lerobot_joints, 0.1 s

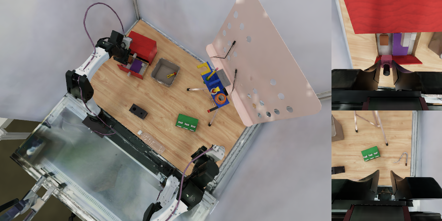R joints -4 53 76 -65 -4 -3, 221 -313 286, 74 1 -67, 1 -100 0, 34. L joints 13 108 91 -52 3 3, 399 391 110, 36 4 -93, 17 -99 2, 32. Camera 170 -107 1087, 13 8 -99, 60 -80 1
{"right_j1.pos": -4.5, "right_j2.pos": 53.0, "right_j3.pos": 76.2, "right_j4.pos": -65.2, "right_j5.pos": -4.4, "right_j6.pos": -3.3, "right_grip.pos": 37, "left_j1.pos": 12.7, "left_j2.pos": 107.8, "left_j3.pos": 90.7, "left_j4.pos": -51.5, "left_j5.pos": 2.5, "left_j6.pos": 2.5, "left_grip.pos": 35}

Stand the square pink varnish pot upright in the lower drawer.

{"right_j1.pos": -4.5, "right_j2.pos": 53.0, "right_j3.pos": 76.2, "right_j4.pos": -65.2, "right_j5.pos": -4.4, "right_j6.pos": -3.3, "right_grip.pos": 37, "left_j1.pos": 13.3, "left_j2.pos": 107.6, "left_j3.pos": 90.7, "left_j4.pos": -49.0, "left_j5.pos": 1.4, "left_j6.pos": 2.0, "left_grip.pos": 0}
